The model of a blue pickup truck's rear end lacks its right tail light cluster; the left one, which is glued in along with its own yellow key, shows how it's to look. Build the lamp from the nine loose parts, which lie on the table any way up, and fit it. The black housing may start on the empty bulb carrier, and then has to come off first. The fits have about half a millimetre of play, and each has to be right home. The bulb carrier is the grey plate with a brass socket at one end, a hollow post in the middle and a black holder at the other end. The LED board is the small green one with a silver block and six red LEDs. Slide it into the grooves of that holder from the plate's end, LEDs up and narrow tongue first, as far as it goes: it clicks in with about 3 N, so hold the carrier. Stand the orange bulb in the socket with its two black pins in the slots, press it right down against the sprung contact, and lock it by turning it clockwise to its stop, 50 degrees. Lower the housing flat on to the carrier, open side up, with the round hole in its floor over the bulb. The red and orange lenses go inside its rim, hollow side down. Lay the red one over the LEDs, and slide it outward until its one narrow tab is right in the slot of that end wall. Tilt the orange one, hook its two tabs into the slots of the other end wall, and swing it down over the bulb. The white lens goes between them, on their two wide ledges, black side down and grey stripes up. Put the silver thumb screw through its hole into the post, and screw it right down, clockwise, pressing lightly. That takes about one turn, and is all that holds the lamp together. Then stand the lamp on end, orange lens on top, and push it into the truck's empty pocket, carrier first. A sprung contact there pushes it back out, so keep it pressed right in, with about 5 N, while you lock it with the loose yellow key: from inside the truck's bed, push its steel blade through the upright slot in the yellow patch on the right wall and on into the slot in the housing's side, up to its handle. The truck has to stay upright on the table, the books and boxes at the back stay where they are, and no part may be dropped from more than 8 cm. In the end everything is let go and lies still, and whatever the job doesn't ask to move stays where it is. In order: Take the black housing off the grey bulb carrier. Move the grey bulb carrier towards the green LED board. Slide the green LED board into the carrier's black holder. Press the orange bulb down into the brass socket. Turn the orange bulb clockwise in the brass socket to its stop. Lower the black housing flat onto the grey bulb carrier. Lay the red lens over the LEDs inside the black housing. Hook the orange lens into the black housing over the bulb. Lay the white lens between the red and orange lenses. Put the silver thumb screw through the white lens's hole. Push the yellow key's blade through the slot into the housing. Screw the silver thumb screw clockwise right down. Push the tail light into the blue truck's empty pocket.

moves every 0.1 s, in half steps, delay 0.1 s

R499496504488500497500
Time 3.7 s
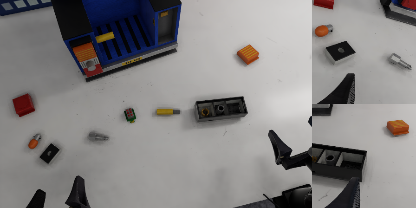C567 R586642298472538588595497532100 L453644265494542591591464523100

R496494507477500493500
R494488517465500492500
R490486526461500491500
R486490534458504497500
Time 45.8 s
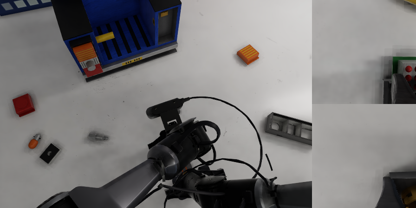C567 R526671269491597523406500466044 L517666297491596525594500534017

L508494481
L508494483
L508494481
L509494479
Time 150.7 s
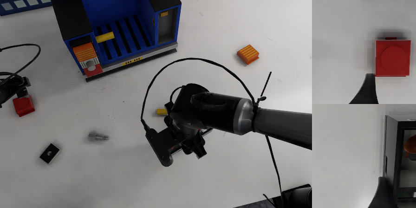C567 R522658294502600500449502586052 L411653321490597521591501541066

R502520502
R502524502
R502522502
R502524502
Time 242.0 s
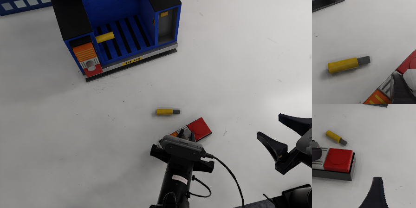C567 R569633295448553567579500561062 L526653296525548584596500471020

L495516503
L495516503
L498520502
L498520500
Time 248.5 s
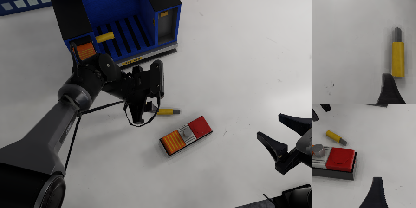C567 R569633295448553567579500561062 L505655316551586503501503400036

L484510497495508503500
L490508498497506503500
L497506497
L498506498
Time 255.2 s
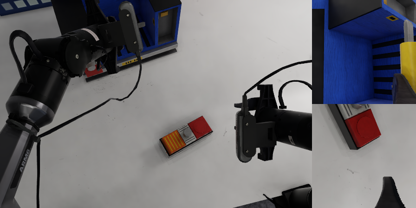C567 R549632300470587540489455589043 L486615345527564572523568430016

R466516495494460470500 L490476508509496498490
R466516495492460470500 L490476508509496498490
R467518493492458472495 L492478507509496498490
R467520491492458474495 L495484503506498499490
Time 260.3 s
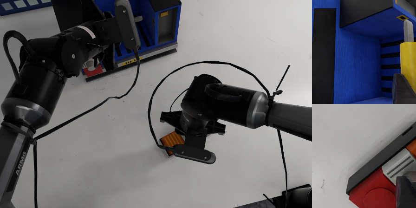C567 R526655296501600499403501523020 L485611346527561575524571434016

R500500502500500500490
R500500502500500500490
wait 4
R500504502500518500490
R500508500500534500490
R500508500500578500490
R500508500500610500490
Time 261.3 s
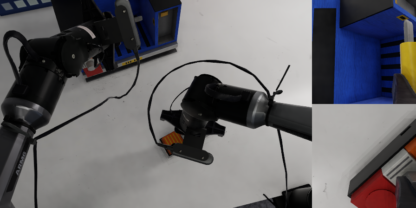C567 R526655296501600499408501538020 L485611346527561575524571434016

R500508500500634500490
R502508500498640500490
R502506500498642500490
R502506500498642500490
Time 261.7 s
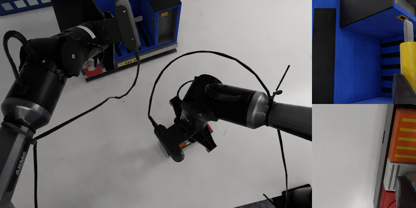C567 R525655297500600499460501592020 L485611346527561575524571434016

R504508499498614500490
R504510499498584500490
R504510499498592498490
R505510497498614498490
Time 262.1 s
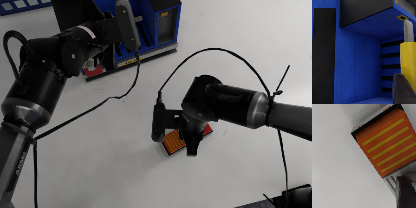C567 R525655297499600499517501599020 L485611346527561575524571434016

R505510497498636498490
R505508497497642497490
R507508495497642497490
R507508495497642497490
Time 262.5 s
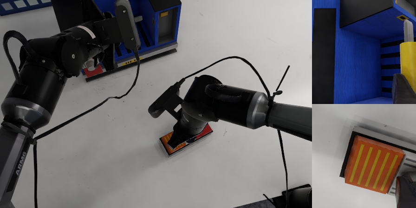C567 R526655297499600499581502558020 L485611346527561575524571434016

R507508495497642497490
R505508495497642497490
R505508495497642497490
R505506495497642497490
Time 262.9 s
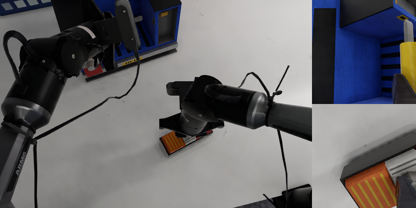C567 R526656297499600500598501482020 L485611346527561575524571434016

R505506495497640497490
R505506495497642497490
R503504495497596497490
R503502495498552498490
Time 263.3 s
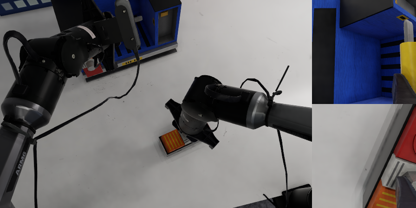C567 R526656296498600500565501424020 L485611346527561575524571434016

R503502495499516496514
R505502495499504496512
R505502495499502496508
R503498495
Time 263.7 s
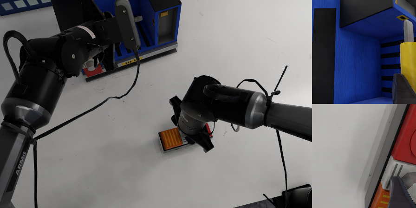C567 R526656296499600500554500416031 L485611346527561575524571434016

R503498495
R503498495
R503498497
hold
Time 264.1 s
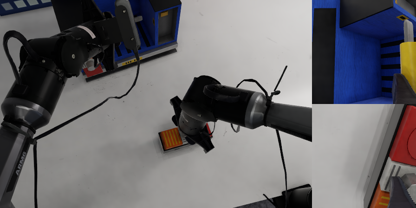C567 R527656296500600499553499415031 L485611346527561575524571434016

hold
hold
R500498500502454500500
R500500500502410500500
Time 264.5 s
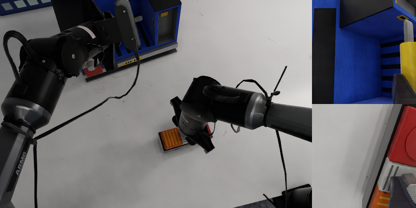C567 R527656296500600499555499416031 L485611346527561575524571434016

R500500500502374500500
R500500500502362500500
R500500500502360500500
R500500500502360500500
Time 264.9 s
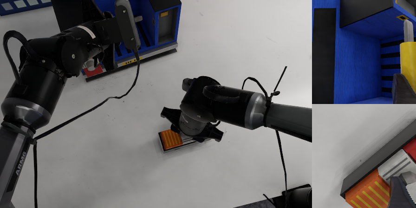C567 R527656296500600499597500476031 L485611346526561575524571434016

R500500500502360500500
R502500500502360500500
R502500500502360500500
R502500500502362500500
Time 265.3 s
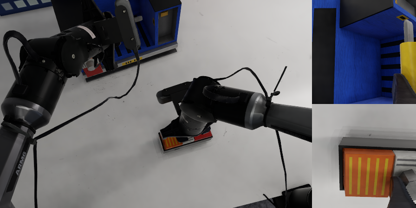C567 R526656297500600499590500543031 L485611346526561575524571434016

R502500500502362500500
R504500501502362500500
R504500501502360500500
R504500501502360500500
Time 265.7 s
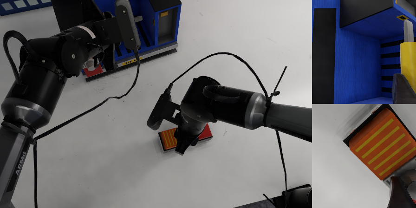C567 R526656297500600499524501597031 L485611346526561575524571434016

R502500500502360500500
R502500500502362500500
R502500500502362500500
R502500500502362500500
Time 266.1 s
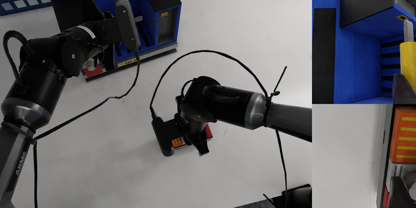C567 R525656296501600499448501586031 L485611346526561575524571434016

R502500500502360500500
R502500502502360500500
R502500502500406500500
R502500502500452500500
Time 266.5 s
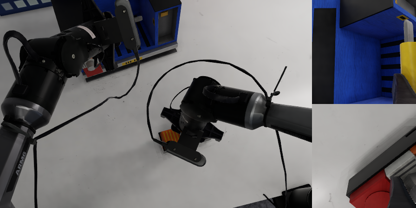C567 R525656296501600499404501528031 L485611346526561575524571434016

R502500502500486502479
R500498502500496502479
R500500502500498502489
R500500502500498502490
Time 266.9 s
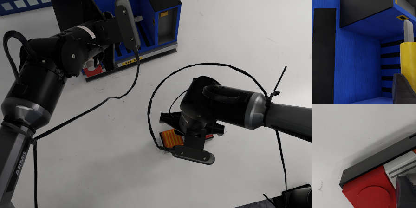C567 R525656296501600499402501522020 L485611346526561575524571434016

R500500502500500502490
R500500502500500502490
R500504502500518502490
R500508502500534500490
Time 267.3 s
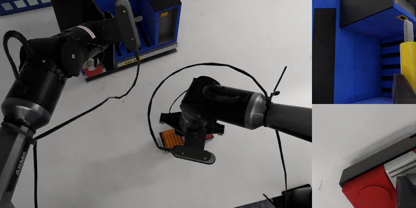C567 R525656296501600499402501522020 L485611346526561575524571434016

R500508502500532500490
R502506500500520500490
R502506500500510500490
R502506500
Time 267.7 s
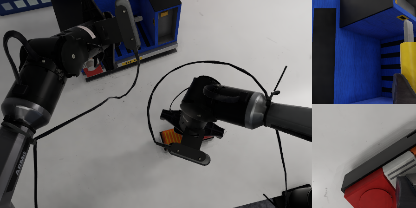C567 R525656296501600499406501534019 L485611346526561575524571434016

R502506500
R502508498
R500506498
R502506500
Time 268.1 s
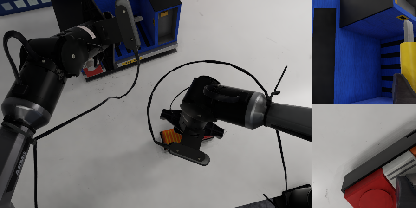C567 R525656296500600499406501535020 L485611346526561575524571434016

R500506500498546500490
R500506500498592500490
R500506498498628500490
R500506498498640500490
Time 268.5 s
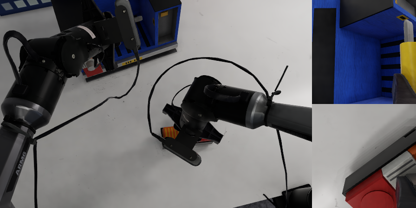C567 R525656297500600499427500568019 L485611346526561575524571434016

R501506496498642500490
R503506497496642499490
R503508497496612499490
R501510496498582500490
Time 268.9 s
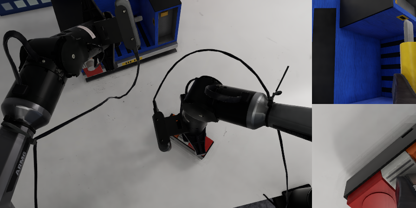C567 R526656297499600499488500599020 L485611346526561575524571434016

R501510496496590499490
R503510497496614499490
R503510495496634499490
R503508495496640499490
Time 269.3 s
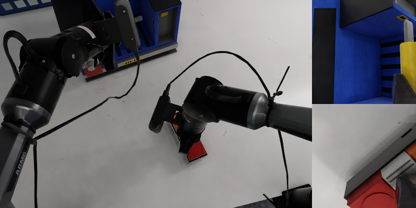C567 R526656298498600500551501586020 L485611346526561575524571434016

R504510493494642499490
R504510493495642497490
R504510493493642496490
R504508491493642496490
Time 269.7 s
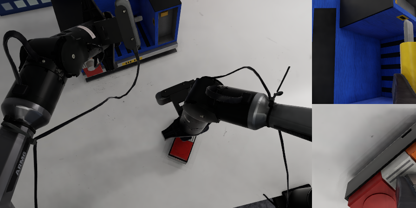C567 R526656298498600501598502522019 L485611346526561575524571434016

R504508491493640496490
R502508490495642497490
R502508490494642499490
R502508492494642499490
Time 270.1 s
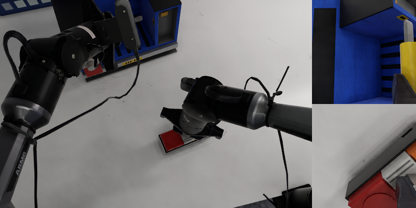C567 R526656297498600501583502444020 L485611346526561575524571434016

R502506492495594497490
R502504490495548497490
R502502492497514497514
R502504492497504495513
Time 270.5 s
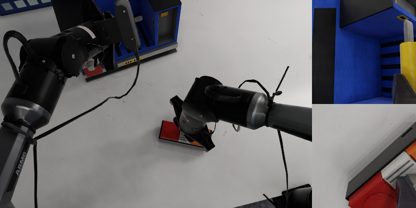C567 R527656297498600501554502416023 L485611346526561575524571434016

R502504492497502495508
R500500492
R500496492
R499496494
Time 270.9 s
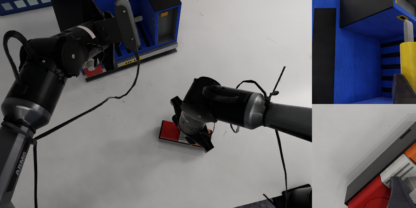C567 R527657297500600500553500415031 L485611346526561575524571434016

R499496496
R497496497
R496496499
R496498499
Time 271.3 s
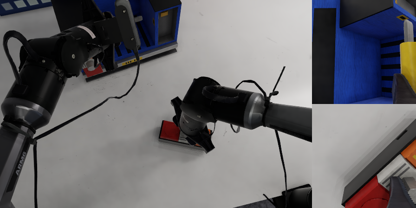C567 R527657296501600499553499415031 L485611346526561575524571434016

hold
hold
R500500500500454500500
R500500500502410500500
R500500500502376500500
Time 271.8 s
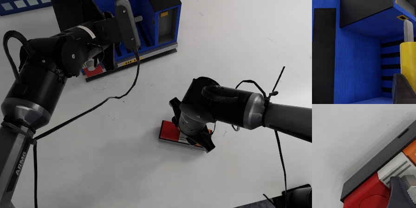C567 R527657296501600499568499427031 L485611346526561575524571434016

R500500500502364500500
R500500500502360500500
R500500500502360500500
R502500500502360500500
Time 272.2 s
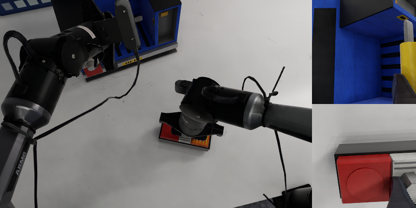C567 R527657297501600499600499495031 L485611346526561575524571434016

R502500500502360500500
R502500500502362500500
R502500500502362500500
R504500501502362500500
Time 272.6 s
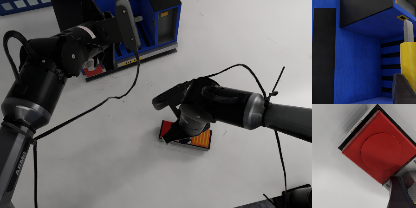C567 R526657297500600499580500560031 L485611346526561575524571434016

R504500501502362500500
R504500501502362500500
R504500501502362500500
R504500501502362500500
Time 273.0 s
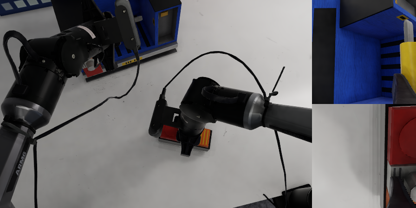C567 R526657297501600499504501600031 L485611346526561575524571434016

R504500501502360500500
R504500501502406500500
R504500501502452500500
R504500501500486500478
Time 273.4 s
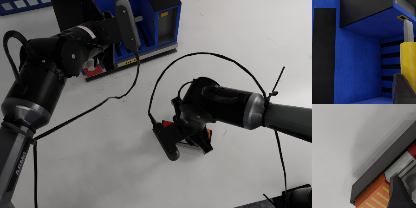C567 R525657297501600499448501585031 L485611346526561575524571434016

R503500503500496500478
R503500503500498500490
R503500503500498500490
R504500501500498500490
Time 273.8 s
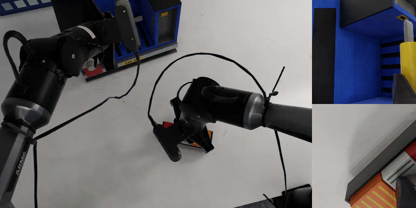C567 R525657297501600499447501585020 L485611346526561575524571434016

hold
R502504500500518500490
R502510500500534500490
R502510500500578502490
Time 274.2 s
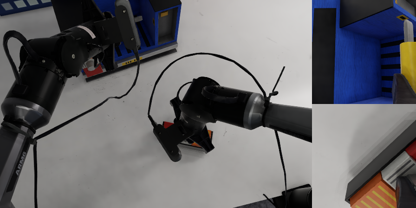C567 R525657297500600499450501587020 L485611346526561575524571434016

R502508500500614502490
R502508500498638500490
R502508500498646500490
R502508500498618500490
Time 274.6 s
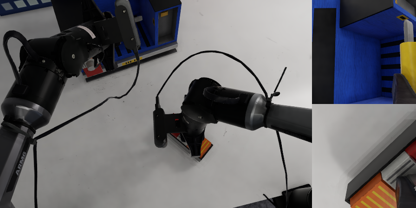C567 R526657297500600499505501600020 L485611346526561575524571434016

R500508500498588500490
R500508500498596500490
R500508500498618500490
R500508500498640500490
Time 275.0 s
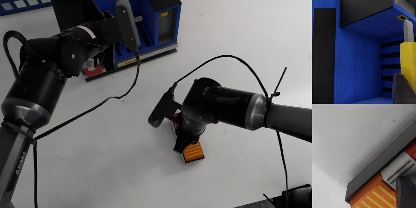C567 R527657297500600499565500576020 L485611346526561575524571434016

R500508500498646500490
R498508500498648502490
R498508500498648502490
R498508500498648500490
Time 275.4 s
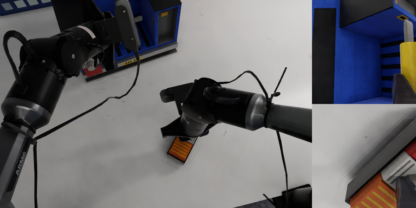C567 R527657296500600499600500505020 L485611346526561575524571434016

R498508502498648500490
R498508502498646500490
R498508502500646500490
R498502502500600500490
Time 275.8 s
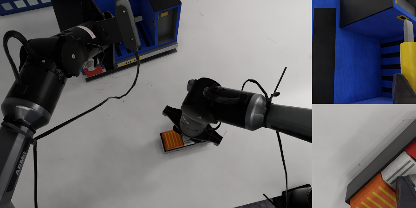C567 R527657296500600499579500439020 L485611346526561575524571434016

R498498502500554500490
R497500503500518500490
R498500502500506500490
hold
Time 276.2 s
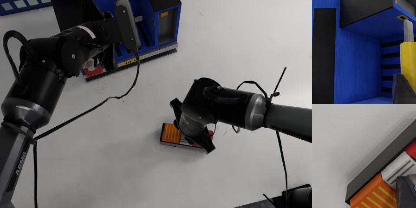C567 R527657295500600499556499417020 L485611346526561575524571434016

hold
hold
hold
hold
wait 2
